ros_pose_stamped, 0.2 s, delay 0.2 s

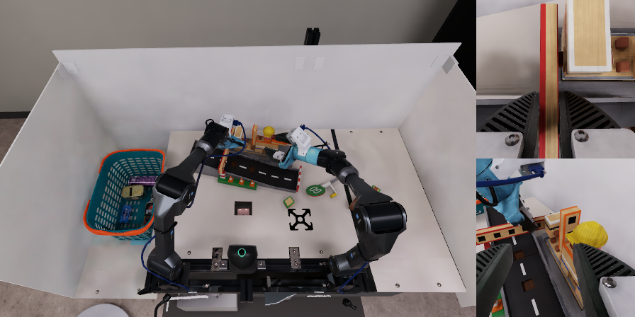R 405 -76 204, 56 75 -35, 80 -59 1, 59. L 480 96 98, 46 -10 -88, -23 -97 0, 16. Camera -196 35 1006, 56 2 -83, 0 -100 -2
right_pose: {position: {x: 0.4047, y: -0.0758, z: 0.2041}, orientation: {x: -0.732, y: -0.372, z: -0.512, w: 0.253}}
right_gripper: {position: 0.0594}
left_pose: {position: {x: 0.4797, y: 0.0964, z: 0.0984}, orientation: {x: 0.964, y: -0.111, z: 0.239, w: 0.026}}
left_gripper: {position: 0.0157}

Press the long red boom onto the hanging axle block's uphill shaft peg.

right_pose: {position: {x: 0.4048, y: -0.0758, z: 0.2041}, orientation: {x: -0.732, y: -0.373, z: -0.511, w: 0.253}}
right_gripper: {position: 0.0601}
left_pose: {position: {x: 0.4674, y: 0.0671, z: 0.0928}, orientation: {x: 0.963, y: -0.128, z: 0.232, w: 0.046}}
left_gripper: {position: 0.0000}
